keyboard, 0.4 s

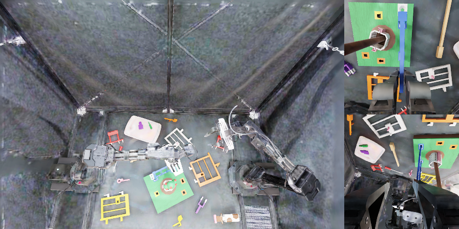R 206 946 324, -60 80 -2, 27 18 -95, 35. L 22 1045 222, 2 100 0, -45 1 89, 7. Camera 1249, 3 90 44, 100 -3 0

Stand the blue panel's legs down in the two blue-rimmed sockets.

L> f9 x7
